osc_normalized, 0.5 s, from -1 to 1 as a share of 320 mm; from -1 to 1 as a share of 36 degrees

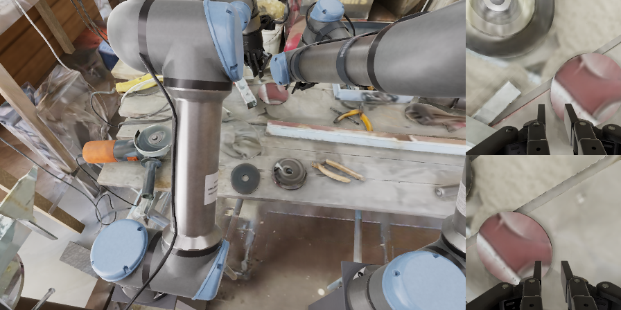R 633 -56 66, 12 19 -97, -48 -85 -22, 21. L 703 64 63, -11 -20 -97, -49 -84 23, 21. Camera -114 9 764, 54 12 -83, 13 -99 -6

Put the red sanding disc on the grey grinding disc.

[0.005, 0.015, -0.049, 0.000, 0.000, 0.000, 0.52, -0.010, -0.016, -0.045, 0.000, 0.000, 0.000, 0.52]
